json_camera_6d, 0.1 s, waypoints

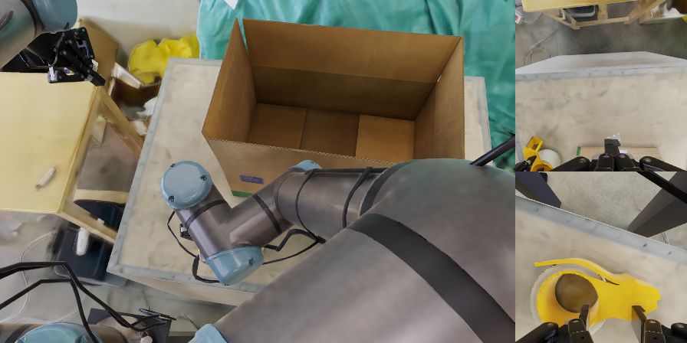R -84 144 835, 8 41 91, -98 18 0, 48. L -321 -183 739, 37 43 83, 20 -90 38, 1. Camera 889, -8 -40 -91
{"right": {"position": [-0.084, 0.144, 0.835], "rotation": [0.162, 0.896, -0.414, -0.984, 0.180, 0.004], "gripper": 0.048}, "left": {"position": [-0.321, -0.183, 0.739], "rotation": [-0.909, -0.021, 0.416, 0.196, -0.903, 0.381], "gripper": 0.001}}

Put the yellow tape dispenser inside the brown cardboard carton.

{"right": {"position": [-0.056, 0.139, 0.829], "rotation": [0.161, 0.897, -0.413, -0.984, 0.179, 0.004], "gripper": 0.048}, "left": {"position": [-0.321, -0.184, 0.738], "rotation": [-0.907, -0.021, 0.421, 0.195, -0.907, 0.373], "gripper": 0.000}}
